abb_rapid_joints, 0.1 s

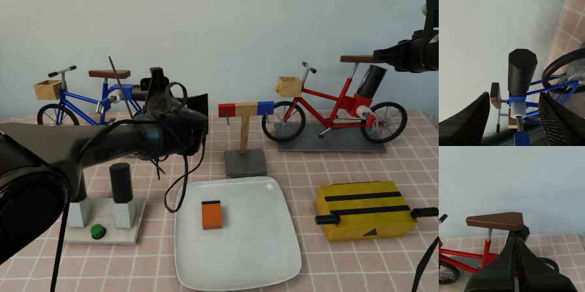R joints -5 104 -85 8 19 -9, 537 -331 251, 84 -3 -54, -3 -100 1, 0. L joints -32 119 -83 89 56 -19, 521 170 179, 85 44 -28, -32 3 -95, 53. Camera 15 16 541, 70 1 -72, 0 -100 -2
T_ROB_R: MoveAbsJ [-5.1,103.5,-84.8,7.9,18.5,-9.3], vmax, fine, tool0;
T_ROB_R: g_MoveTo 0.0;
T_ROB_L: MoveAbsJ [-32.5,119.2,-82.9,89.2,55.7,-19.2], vmax, fine, tool0;
T_ROB_L: g_MoveTo 52.6;

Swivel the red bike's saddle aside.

T_ROB_L: MoveAbsJ [-32.8,120.4,-83.8,89.0,55.5,-18.8], vmax, fine, tool0;
T_ROB_L: g_MoveTo 52.3;
